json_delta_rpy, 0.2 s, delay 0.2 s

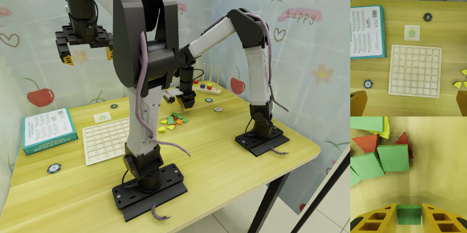R 302 -70 29, 3 2 -100, 100 -4 3, 24. L 274 281 312, 47 2 -88, 2 -100 -2, 94. Camera -331 327 474, 73 -40 -56, -48 -88 0

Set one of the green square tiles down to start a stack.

{"right": {"position": {"x": -0.3, "y": 0.0, "z": -0.7}, "rotation": {"roll": 0.0, "pitch": 0.2, "yaw": 0.1}, "grip": 0.20}}
